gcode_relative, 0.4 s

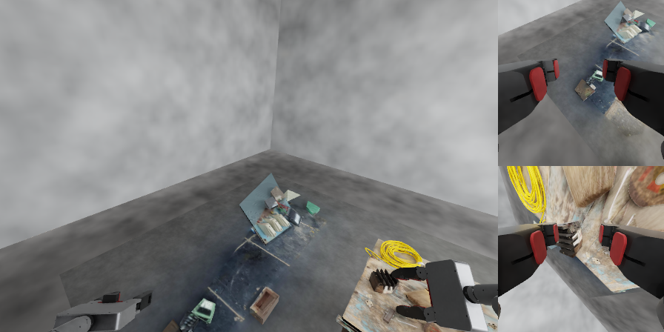R 690 -616 55, 59 3 -81, -80 19 -58, 106. L 702 437 -8, 74 4 -67, 2 -100 -3, 106. Base. Camera 121 1 824, 92 -2 -40, 0 -100 3

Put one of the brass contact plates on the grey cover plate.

T1 G91 G1 X-15.8 Y11.1 Z-0.2 A-0.1 B-0.1 C7.4 S106.0
